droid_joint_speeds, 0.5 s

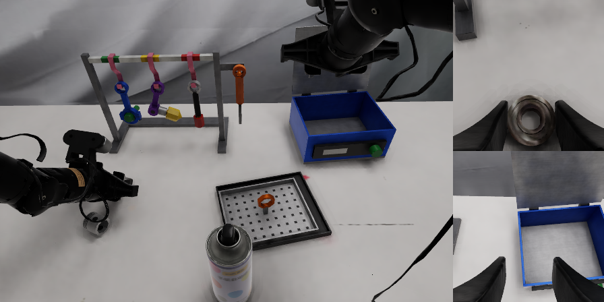R joints 23 103 -91 -26 44 39, 485 -162 229, 67 -1 -74, -3 -100 -1, 38. L joints -5 117 -46 25 -20 -16, 432 243 18, 68 -17 -71, -25 -97 0, 40. Camera 16 -12 480, 73 4 -68, 1 -100 -5

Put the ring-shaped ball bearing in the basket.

[0.00, 0.00, 0.00, 0.00, 0.00, 0.00, 0.62, 0.00, -0.01, 0.00, 0.01, 0.00, -0.01, 0.71]
